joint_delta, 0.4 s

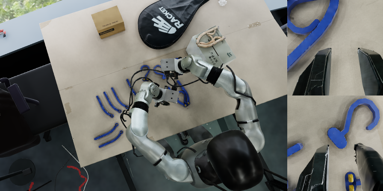R joints -103 -30 90 39 61 42 45, 377 -13 80, 16 41 -90, 95 -31 3, 23. L joints -95 46 -106 24 -49 -15 -66, 257 29 42, -36 -48 -80, -81 58 2, 24. Camera 172 190 942, 17 -7 -98, -36 -93 0

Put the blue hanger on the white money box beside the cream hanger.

R498491500486496499498499 L492634486403450600592501
